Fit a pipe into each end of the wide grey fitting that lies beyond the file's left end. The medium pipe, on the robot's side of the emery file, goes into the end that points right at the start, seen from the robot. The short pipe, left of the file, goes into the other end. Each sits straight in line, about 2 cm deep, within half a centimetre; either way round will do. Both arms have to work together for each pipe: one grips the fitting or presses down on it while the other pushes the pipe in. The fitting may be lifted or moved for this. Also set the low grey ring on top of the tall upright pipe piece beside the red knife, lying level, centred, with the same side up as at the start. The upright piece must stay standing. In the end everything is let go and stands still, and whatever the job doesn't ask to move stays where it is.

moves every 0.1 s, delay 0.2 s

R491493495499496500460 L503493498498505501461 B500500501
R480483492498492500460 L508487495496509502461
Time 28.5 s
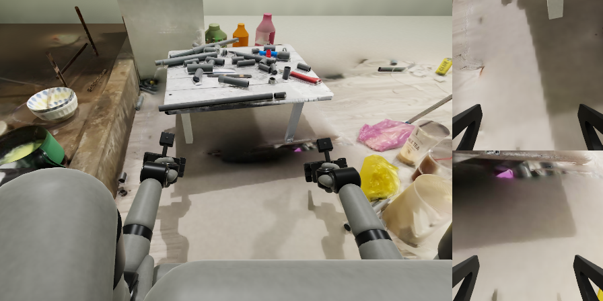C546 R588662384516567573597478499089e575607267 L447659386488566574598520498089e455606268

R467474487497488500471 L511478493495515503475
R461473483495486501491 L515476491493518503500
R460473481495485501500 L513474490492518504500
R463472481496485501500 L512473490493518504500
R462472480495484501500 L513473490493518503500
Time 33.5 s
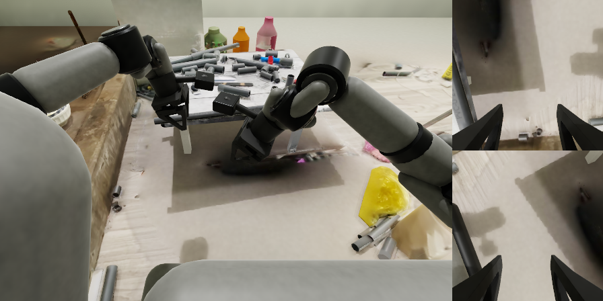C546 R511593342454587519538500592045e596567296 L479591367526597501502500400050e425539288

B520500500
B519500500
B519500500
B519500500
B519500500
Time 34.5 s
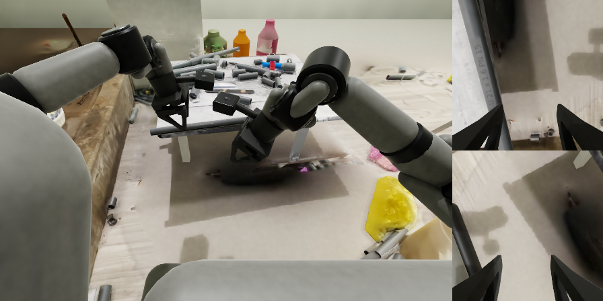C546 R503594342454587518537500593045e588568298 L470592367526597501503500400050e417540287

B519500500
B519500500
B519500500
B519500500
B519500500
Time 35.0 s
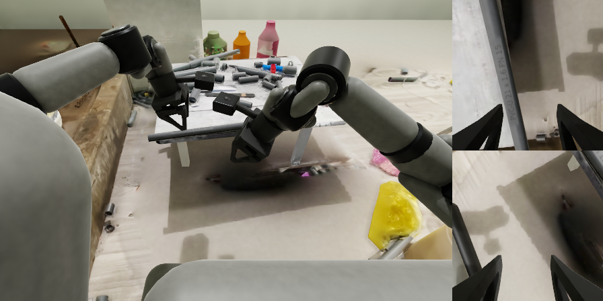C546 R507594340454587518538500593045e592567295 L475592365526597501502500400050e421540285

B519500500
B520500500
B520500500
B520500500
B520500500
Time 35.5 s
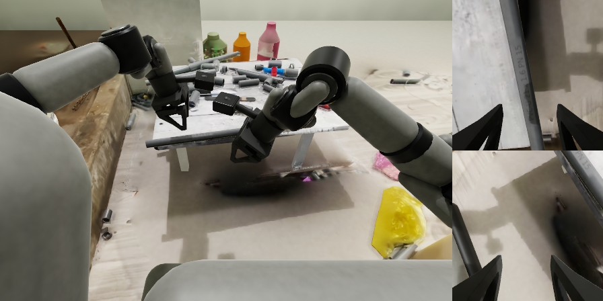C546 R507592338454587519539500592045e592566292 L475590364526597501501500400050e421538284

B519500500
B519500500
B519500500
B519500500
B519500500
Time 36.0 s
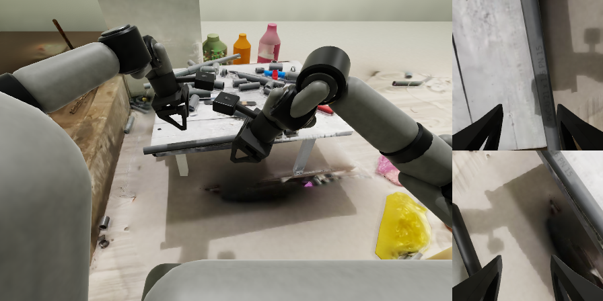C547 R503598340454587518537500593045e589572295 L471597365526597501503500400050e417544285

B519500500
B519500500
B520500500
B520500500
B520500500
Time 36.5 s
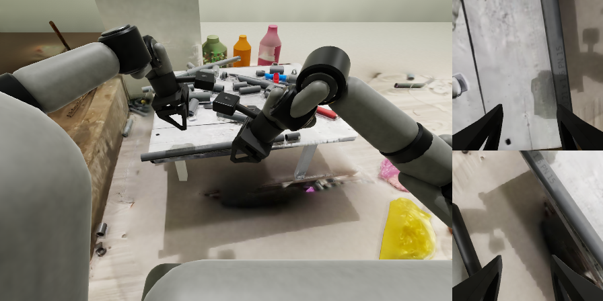C547 R505596339454587519538500592045e590570294 L473594364526597501502500400050e419542285

B520500500
B519500500
B519500500
B519500500
B519500500
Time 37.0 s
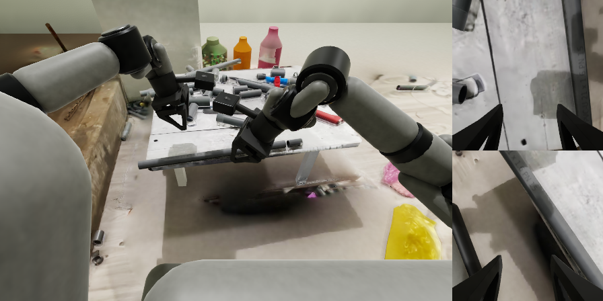C546 R507597334454587519538500592045e592571289 L475595360526597501502500400050e421543280

B519500500
B519500500
B519500500
B519500500
B520500500
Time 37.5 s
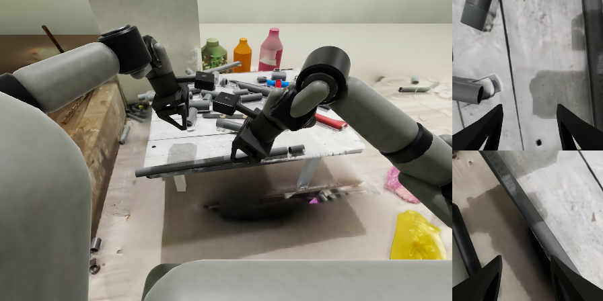C546 R507591335454587518537500593045e592565290 L474590360526597501503500400050e421538280

B520500500
B520500500
B519500500
B519500500
B519500500
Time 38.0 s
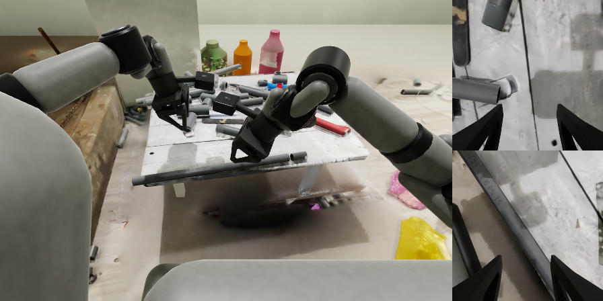C546 R505594338454587518537500593045e591567293 L473592363526597501503500400050e420540283

B519500500
B519500500
B519500500
B520500500
B520500500
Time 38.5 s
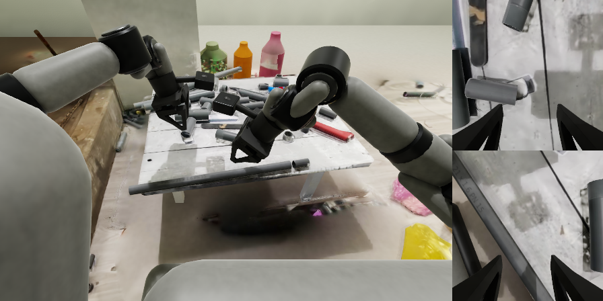C546 R506596340454587519539500592045e591569294 L474594365526597501501500400050e420542286

B520500500
B519500500
B519500500
B519500500
B519500500
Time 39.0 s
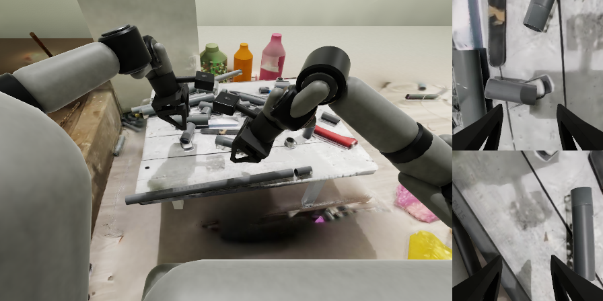C546 R504594341454587518537500593045e589568296 L472592367526597501503500400050e418540287

B519500500
B519500500
B519500500
B520500500
B520500500
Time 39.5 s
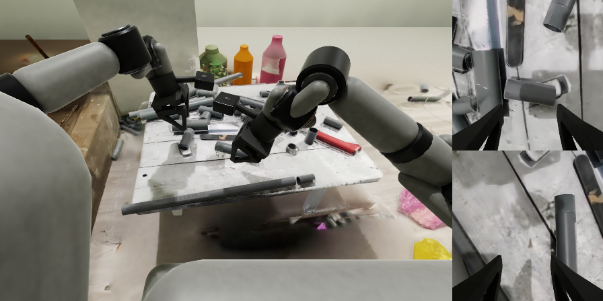C546 R508595341454587518537500593045e594569296 L476593366526597501503500400050e423541286

B520500500
B519500500
B519500500
B519500500
B519500500
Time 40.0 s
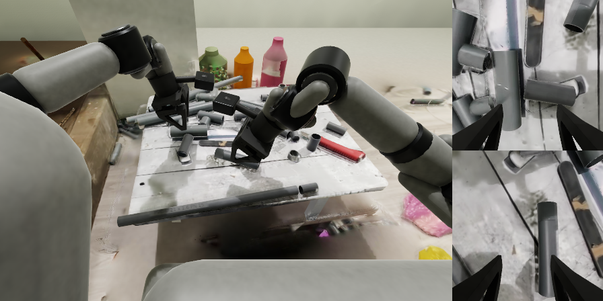C546 R508597334455587519539500592045e592571288 L476595360526597501501500400050e421543281

B519500500
B519500500
B514500500
B510500500
B505500500
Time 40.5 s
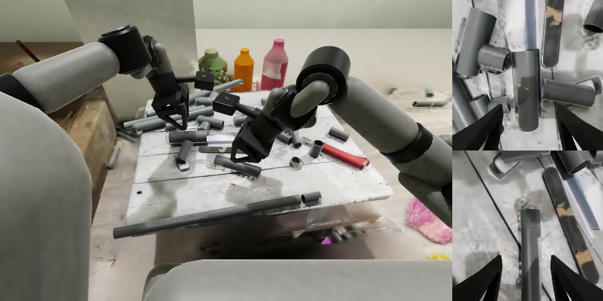C545 R508595338454587518538500593045e593569293 L476594364526597501502500400050e422541283

hold
hold
hold
R500511500 L503507500501499500490
R500520500 L505512500501498500490
R502520499 L505512500501498501494
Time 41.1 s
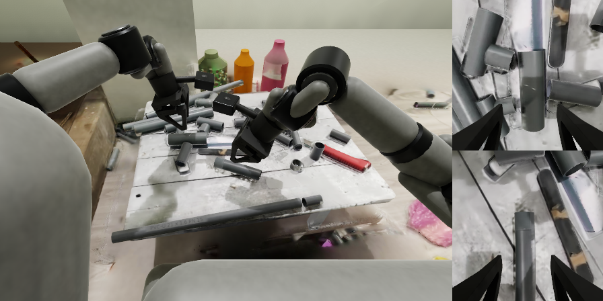C547 R504596335454587518537500593045e591569291 L473594361526597501503500400048e419542281

R503516500e513484497 L505509501
R501515498e512481498 L504506502
R505513501500500500500 L504506502e502498502
R504509504 L503507501501498500500e502497501
R502511499 L502503502
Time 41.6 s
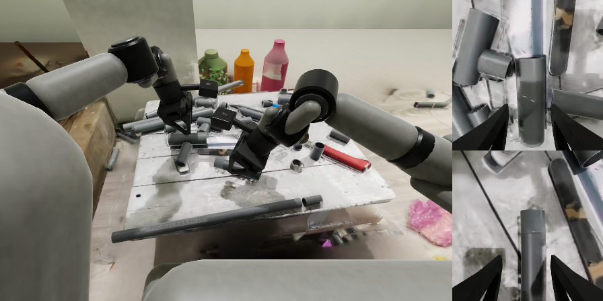C547 R503604334453587516536502593045e594565289 L474598360526597501504500400039e420544281

R501510498e504486501 L500500505
R501510498e505484501 L501502504
R504508501 L502504503
R502505503 L501505502
R502505501 L500503502
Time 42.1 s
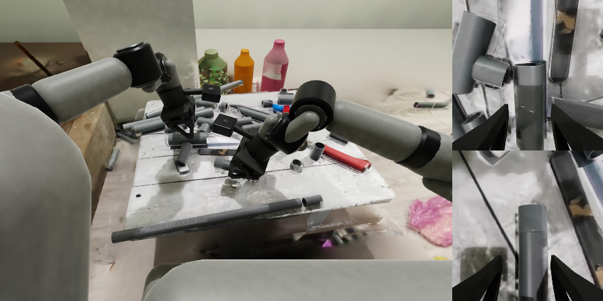C547 R504608334453586517536501593045e596561289 L476601360526597501504500400039e421544282

R502503501e501496500 L498502502
R502503500 L498501503
R502502501 L498501503
R501501500 L498501503
R501501500 L498501503
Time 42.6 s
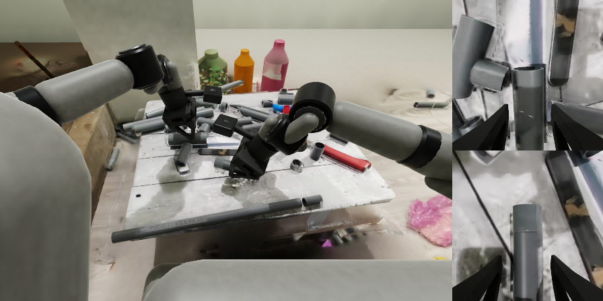C547 R504609335453586518536500593045e596560289 L477602360526597501504500400039e421544282

L498501501
hold
hold
hold
hold
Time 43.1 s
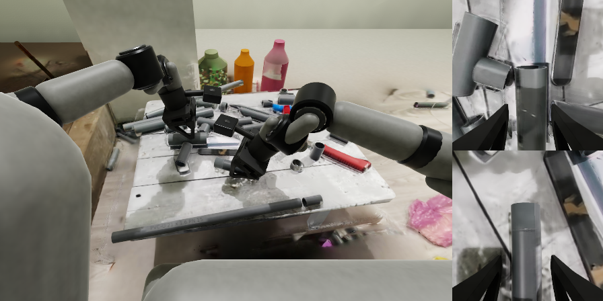C547 R504609335453586518536500593045e597560289 L476602360526597502505501400039e421545282

hold
L500504500
L500508500
L500511500
L500510500
L501508501
L502506501
L501507501
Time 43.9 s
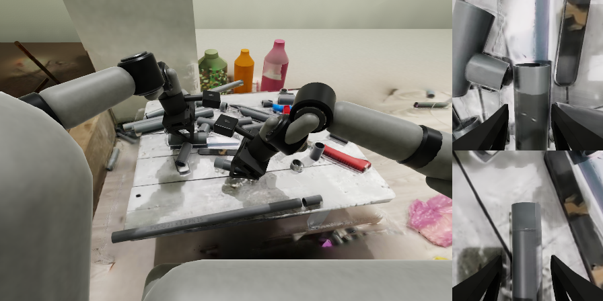C547 R504609335453586518536500593045e597560289 L476606360525597502507501400039e421546282

L501508501
L502506500
L502503500
L502500501
L502499501
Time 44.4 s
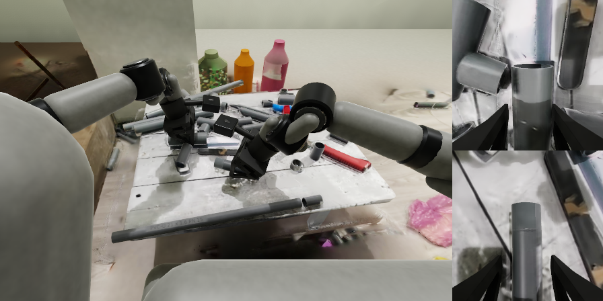C547 R504609335453586518536500593045e597560289 L475609360525597502507501400039e421548282

L502499501
L502499501
L502500501
hold
hold
hold
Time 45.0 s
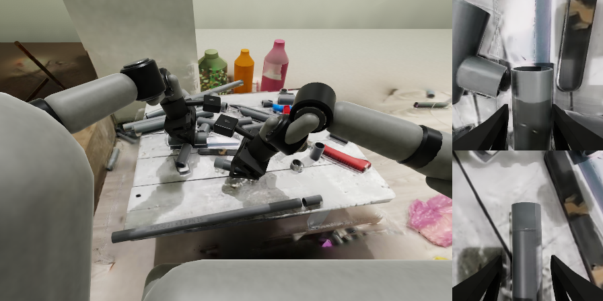C547 R504609335453586518536500593045e597560289 L476609360526597502506501400039e421548282

hold
R500500500499500500460 L500500500500499500461
R500500500500500500460 L500500500500499500461
R500500500500500500468 L500500500500499500469
R499500500500499500475 L500500500500500500469
R499500500500499500475 L500500499500500500469
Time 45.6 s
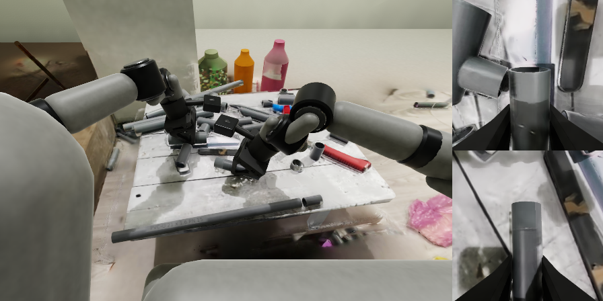C547 R505609335453586518537501593025e597560289 L476609361526597503506501400033e421548282

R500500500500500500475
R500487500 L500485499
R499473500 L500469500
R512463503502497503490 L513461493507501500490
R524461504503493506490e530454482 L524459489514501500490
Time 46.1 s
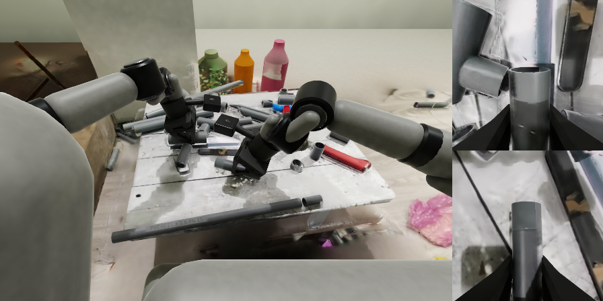C547 R505607335453587516537502593025e598558288 L476607360525597502506501400033e421547282

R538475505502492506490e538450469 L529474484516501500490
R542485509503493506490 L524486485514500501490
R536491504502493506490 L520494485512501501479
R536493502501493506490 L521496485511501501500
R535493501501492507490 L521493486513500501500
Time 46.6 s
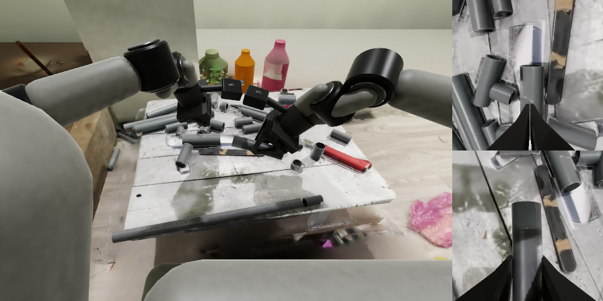C547 R517592337441580514525501597025e609541279 L488592356526593525505524403000e419542279

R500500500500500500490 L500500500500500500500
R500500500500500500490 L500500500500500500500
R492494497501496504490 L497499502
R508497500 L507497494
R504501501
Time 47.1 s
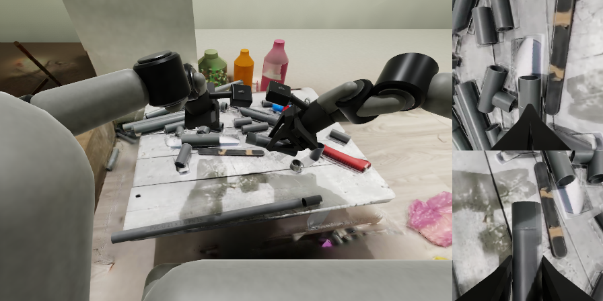C547 R523590338435575510517502598025e614537272 L492591353524591535506534406000e419544279

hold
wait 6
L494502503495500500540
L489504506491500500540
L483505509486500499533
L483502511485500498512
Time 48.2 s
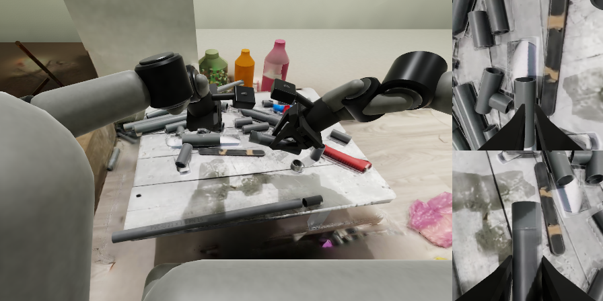C547 R525590338435575510517501598025e615536270 L491592353524592531505531405019e419543279

L482504511484500498500
L486505509486501498500e507493509
L492503507490501498500
L497503504494501499500
L502508500495502499500
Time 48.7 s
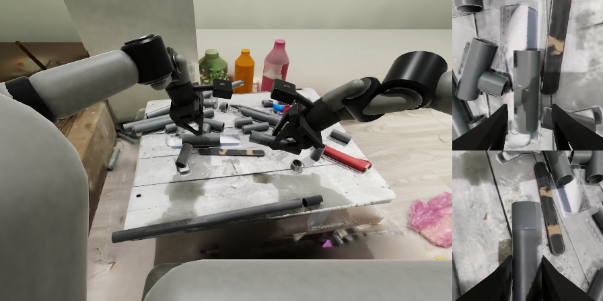C547 R525590338435575511517501598025e615536270 L481595358524597509508507401041e420541281

L501510499496502499500
L500508500
L501506500
L501507500
L502508500
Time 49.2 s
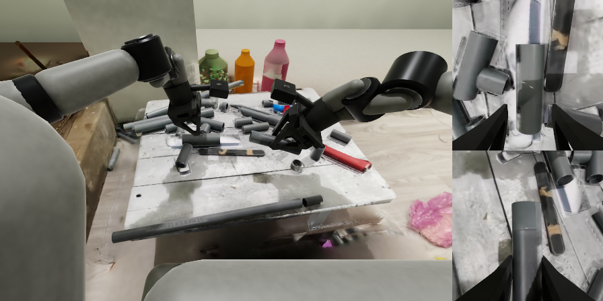C547 R525590338435575511517501598025e615536270 L480598359525597503507502400041e422541283

L502509500
L502507499
L502504500
L502501501
L502501501
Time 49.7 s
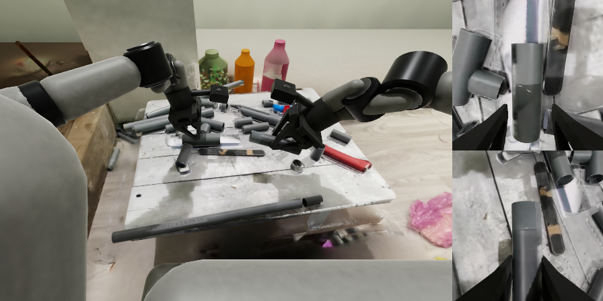C547 R525590338435575511517501598025e615536270 L480601358525597502507500400041e422543283

L501501501
hold
hold
hold
hold
hold
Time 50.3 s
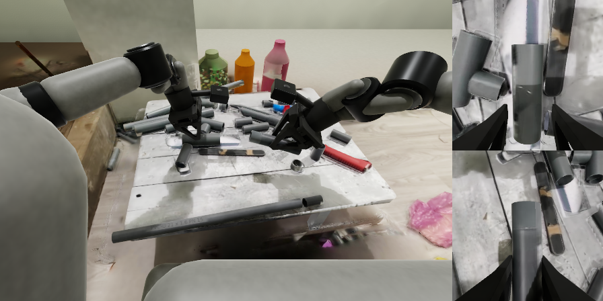C547 R525590338435575511517501598025e615536270 L481601358526597502506501400041e422543283

L501506501
L501511502
L501509500
L501508499
L501507501
L500509501500501500500
L500509499
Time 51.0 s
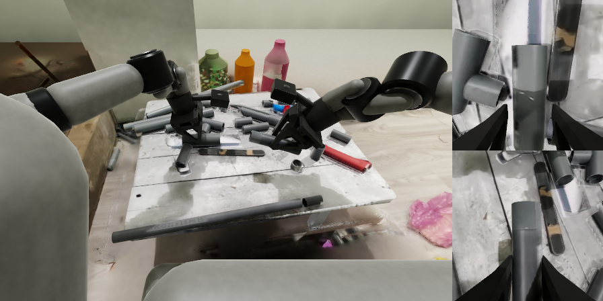C547 R525590338435575511517501598025e615536270 L481605359526597502506501400041e422545283

L500505499
L501505500
L501506501
L501507500
L500504499
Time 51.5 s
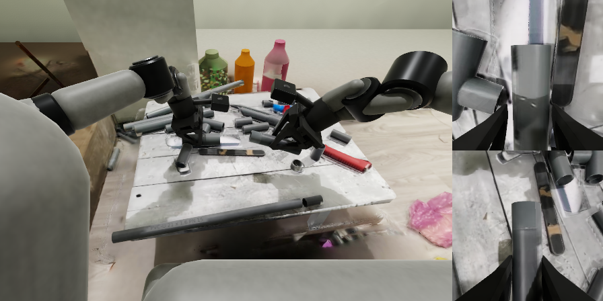C547 R525590338435575511517501598025e615536270 L481608359526597502505501400041e423546284

hold
hold
hold
L500500500500501500460
L500500500500501500460
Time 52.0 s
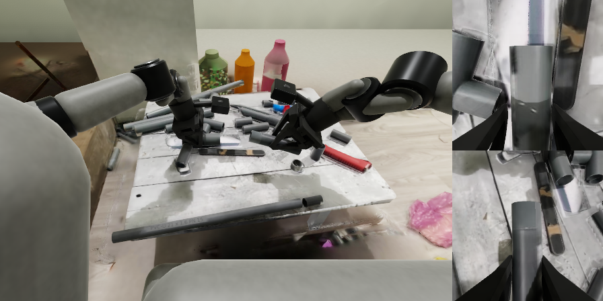C547 R525590338435575511517501598025e615536270 L481609359526597502505501400041e423547284

L499501500499500500469
L499501500499500500469
L500500500499500500469
R504499500500498501490 L500485500
R509498500500497502490 L500470499
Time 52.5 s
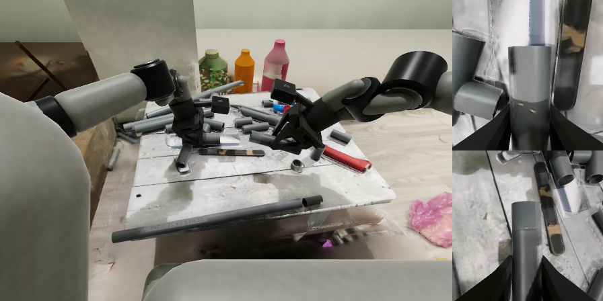C547 R525590338435575511517501598025e615536270 L481609360526597502505501400033e423547284

R508498501 L501474500
R511500501500499502490 L509474495507500500490
R512499500500497503490e502487491 L516474489512500500490
R514500501499498502490e501487492 L516476490511501500490
R515499500499497502490 L516483489513500500490
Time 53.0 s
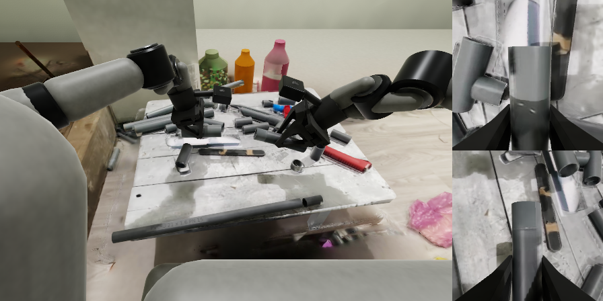C547 R528588338432573509514500599025e616533267 L483600358525597506504506400033e422543283

R515494501501495504490 L520486486518499500490
R520496503501496504490 L529487479519501500490
R522498502500497503490 L526490480518501501490
R519499500499496503490 L525486483520500501490
R517498501500496503490 L527484483520501500490e504497502
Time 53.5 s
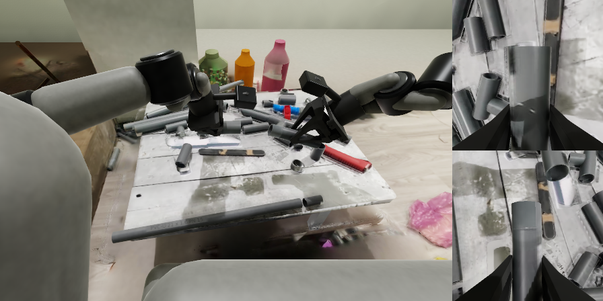C547 R536586339428569506508500600025e617528263 L495591351525591533502534406033e419542279

R514498501500497503490 L528485483520501499490e508484506
R512499499499497503490 L526482485518501500490
R508499499499498502490 L518482491513501500490
R507499500500499502490 L516485493511501500490
R506499499500498503490 L514491491510501500490
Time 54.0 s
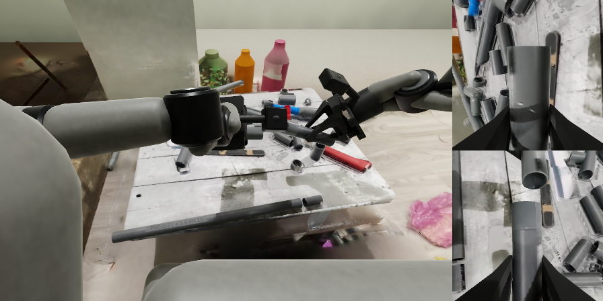C547 R543585340425567502502500600025e618527260 L507586344525576560501561421033e422539281

R506499500 L514492491508501500490
R499499499 L507493496504500500490
R492498499 L504496498
R489498499 L501498498e502485500
R491499499 L501498498e502482500
